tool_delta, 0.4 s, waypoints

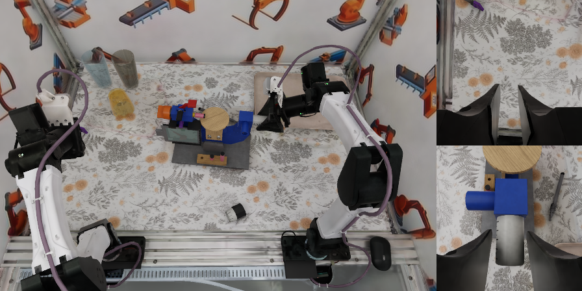R 142 751 512, -88 46 8, 8 -2 100, 43. L -371 722 405, -7 71 70, 99 0 10, 22. Camera 954, 2 87 49, 100 -2 0

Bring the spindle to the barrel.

R509490473504500502499 L500500500500500500499
